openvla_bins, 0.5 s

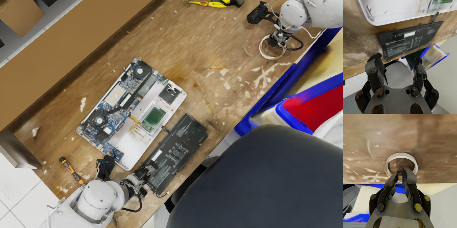R 367 -250 1044, 0 21 98, 71 -69 15, 10. L -73 199 920, 46 -9 88, 48 -81 -34, 79. Camera 1002, 0 -21 -98

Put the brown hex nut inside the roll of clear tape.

129 131 138 128 128 128 0 128 128 128 128 128 128 169
